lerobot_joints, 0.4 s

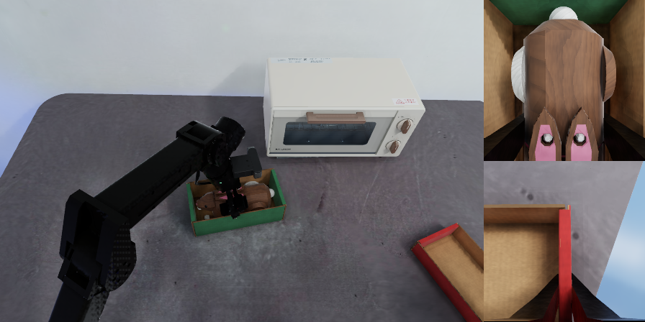R joints -62 70 28 -17 1 6, 125 -547 25, 19 -46 -87, -93 -38 0, 8. L joints -32 137 123 -62 14 47, 427 -4 54, 6 -32 -95, -98 -18 -1, 61. Camera 3 -5 739, 62 -1 -79, -1 -100 1
{"right_j1.pos": -62.0, "right_j2.pos": 69.9, "right_j3.pos": 28.1, "right_j4.pos": -16.7, "right_j5.pos": 1.2, "right_j6.pos": 5.9, "right_grip.pos": 10, "left_j1.pos": -31.9, "left_j2.pos": 136.6, "left_j3.pos": 123.4, "left_j4.pos": -61.8, "left_j5.pos": 13.9, "left_j6.pos": 46.8, "left_grip.pos": 69}

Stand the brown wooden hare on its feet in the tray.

{"right_j1.pos": -62.0, "right_j2.pos": 69.9, "right_j3.pos": 28.1, "right_j4.pos": -16.7, "right_j5.pos": 1.2, "right_j6.pos": 5.9, "right_grip.pos": 0, "left_j1.pos": -32.0, "left_j2.pos": 136.8, "left_j3.pos": 120.8, "left_j4.pos": -59.2, "left_j5.pos": 13.2, "left_j6.pos": 46.2, "left_grip.pos": 29}
